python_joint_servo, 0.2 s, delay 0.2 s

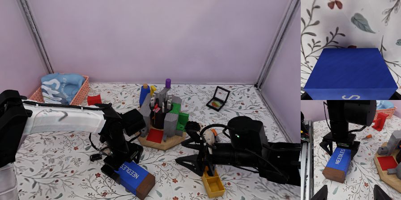R joints 57 66 34 7 -14 -4, 171 -74 186, 31 86 -39, 94 -34 -1, 61. L joints -51 108 74 -52 12 -107, 190 101 45, -11 -18 -98, 81 -58 1, 94. Camera -171 12 679, 76 2 -65, 2 -100 0
right.servo_j([0.996, 1.149, 0.593, 0.117, -0.249, -0.076])
right.gripper.move(0.061)
left.servo_j([-0.898, 1.893, 1.284, -0.910, 0.205, -1.873])
left.gripper.move(0.094)

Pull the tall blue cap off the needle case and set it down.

right.gripper.move(0.062)
left.servo_j([-0.900, 1.901, 1.277, -0.905, 0.206, -1.880])
